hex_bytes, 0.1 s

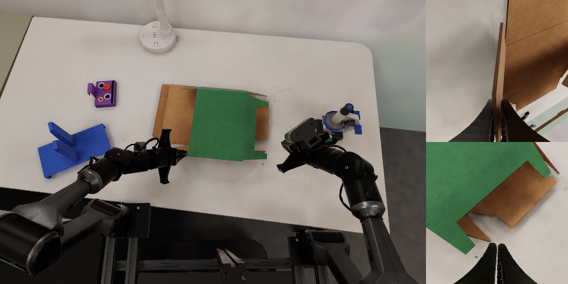R 210 703 249, -38 76 52, 81 0 59, 0. L -97 796 252, 60 71 36, 7 -50 86, 4. Camera 878, 0 94 34, 100 0 0

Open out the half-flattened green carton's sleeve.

87482088D8BA803790FFF7FF8517FE8728047B6FFF
